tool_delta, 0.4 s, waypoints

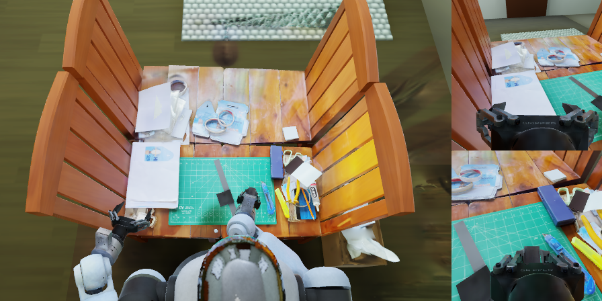R 115 1323 349, 20 75 63, 95 0 -30, 30. L -312 1156 252, 22 59 78, 97 -1 -26, 103. Camera 1360, 0 93 37, 100 0 0

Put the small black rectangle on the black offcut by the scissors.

R511508503498500502496 L499508508500500500491
